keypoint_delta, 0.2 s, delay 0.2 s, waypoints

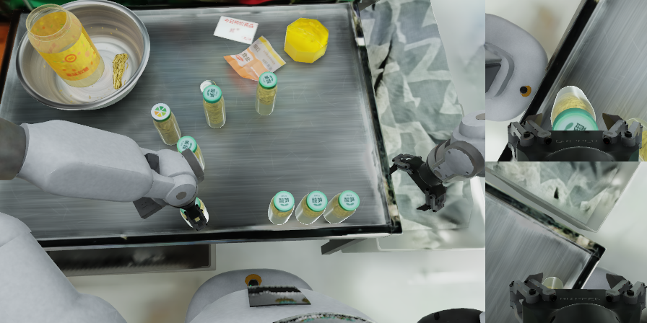R 376 805 221, 0 100 0, 52 0 -85, 93. L -130 906 196, 0 100 0, -53 0 85, 89. Camera 1015, 0 94 34, 100 0 0

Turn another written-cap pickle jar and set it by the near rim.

R499500500498501504502501496 L502430514509500512523500512
